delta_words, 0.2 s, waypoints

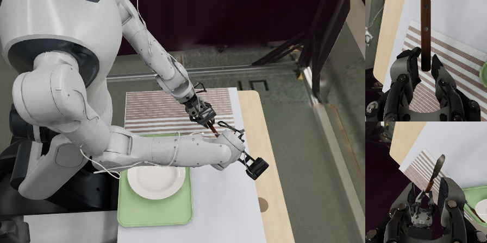R 186 1039 643, 27 82 51, -65 54 -53, 36. L 111 1106 803, 58 77 -26, -79 45 -43, 15. Camera 1202, 1 81 59, 100 -1 0

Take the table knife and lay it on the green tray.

R right 0 tipaway 0 close 1 L right 20 up 5 near 33 ccw 4 tipright 3 close 15
